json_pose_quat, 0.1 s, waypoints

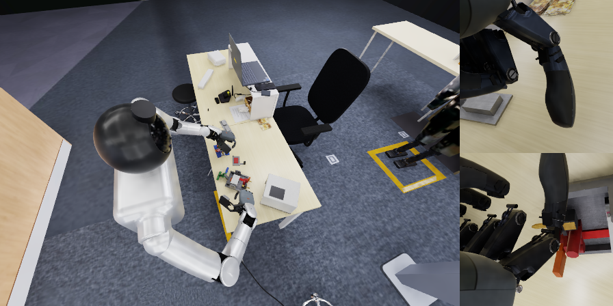R 322 -159 71, -31 13 -94, 40 92 0, 38, tips 22 90 51, 6 152 133, -22 87 78, -43 102 82, -63 120 75. L 411 187 110, 1 -25 -97, -100 0 -1, 36, tips 20 -59 61, 15 -141 138, -18 -101 59, -38 -117 63, -56 -130 67. Camera 177 -462 1081, 19 52 -83, 94 -34 0
{"right": {"position": [0.322, -0.159, 0.071], "rotation": [0.169, -0.199, -0.965, -0.032], "gripper": 0.038, "thumb": [0.022, 0.090, 0.051], "index": [0.006, 0.152, 0.133], "middle": [-0.022, 0.087, 0.078], "ring": [-0.043, 0.102, 0.082], "little": [-0.063, 0.120, 0.075]}, "left": {"position": [0.411, 0.187, 0.110], "rotation": [0.084, 0.701, -0.702, 0.092], "gripper": 0.036, "thumb": [0.020, -0.059, 0.061], "index": [0.015, -0.141, 0.138], "middle": [-0.018, -0.101, 0.059], "ring": [-0.038, -0.117, 0.063], "little": [-0.056, -0.130, 0.067]}}

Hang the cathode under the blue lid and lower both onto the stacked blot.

{"right": {"position": [0.322, -0.158, 0.071], "rotation": [0.166, -0.201, -0.965, -0.035], "gripper": 0.040, "thumb": [0.022, 0.091, 0.050], "index": [0.006, 0.151, 0.132]}, "left": {"position": [0.407, 0.205, 0.100], "rotation": [0.058, 0.744, -0.660, 0.088], "gripper": 0.044, "index": [0.015, -0.140, 0.138]}}
